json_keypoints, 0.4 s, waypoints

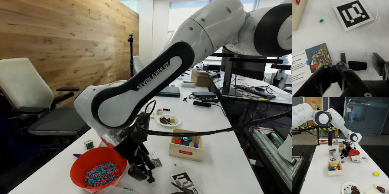R 529 225 28, -59 -14 -80, -22 98 -1, 49. Camera 441 585 430, 28 -90 -33, -95 -30 1
{"arm": {"points": [599.2, 241.2, 123.6, 536.1, 191.1, 28.1, 521.2, 258.7, 27.6]}}

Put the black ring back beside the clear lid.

{"arm": {"points": [602.2, 241.5, 118.3, 541.2, 192.2, 20.9, 526.0, 261.0, 21.0]}}
